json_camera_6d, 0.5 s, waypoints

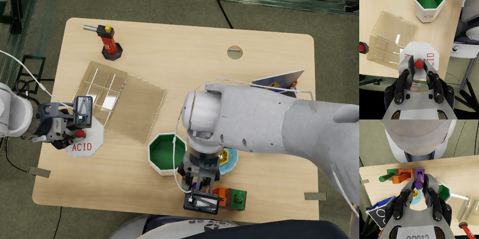R 38 161 849, -9 71 69, -98 -18 5, 18. L -242 35 892, 52 22 82, 6 95 -29, 21. Camera 1030, 0 -29 -96
{"right": {"position": [0.038, 0.161, 0.849], "rotation": [-0.158, 0.677, -0.718, -0.983, -0.177, 0.049], "gripper": 0.018}, "left": {"position": [-0.242, 0.035, 0.892], "rotation": [0.852, -0.198, -0.485, 0.055, 0.954, -0.293], "gripper": 0.021}}

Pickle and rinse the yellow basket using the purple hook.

{"right": {"position": [0.037, 0.166, 0.866], "rotation": [-0.159, 0.676, -0.720, -0.983, -0.180, 0.049], "gripper": 0.000}, "left": {"position": [-0.242, 0.035, 0.892], "rotation": [0.851, -0.198, -0.486, 0.054, 0.954, -0.293], "gripper": 0.000}}
